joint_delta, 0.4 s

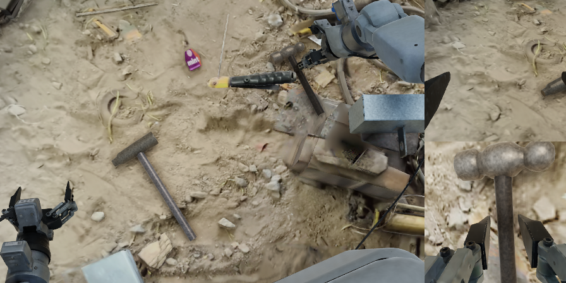R joints -10 53 -74 30 97 -35 -32, 517 -347 31, 15 40 -90, 5 -92 -40, 29. L joints 93 -64 -46 -107 -17 22 23, 431 332 237, 80 -23 -55, -27 -96 0, 101. Camera 153 61 1332, 20 -8 -98, -39 -92 0

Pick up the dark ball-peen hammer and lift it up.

R500531442457543516483499
